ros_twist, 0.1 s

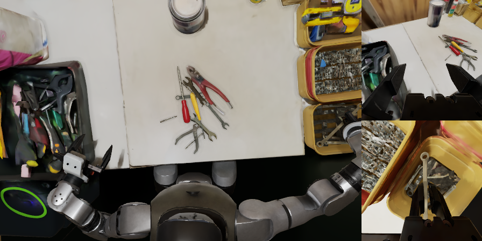R 222 -468 81, 29 -29 -91, -76 -65 -4, 8. L 163 279 181, 75 -31 -59, -37 -93 3, 82. Camera 292 -7 874, -9 6 -99, 0 -100 -6

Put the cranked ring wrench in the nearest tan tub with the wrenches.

right_twist: {linear: {x: -0.009, y: 0.003, z: -0.068}, angular: {x: 0.00, y: 0.00, z: 0.00}}
right_gripper: {position: 0.000}
left_twist: {linear: {x: 0.000, y: 0.000, z: 0.000}, angular: {x: 0.00, y: 0.00, z: 0.00}}
left_gripper: {position: 0.082}
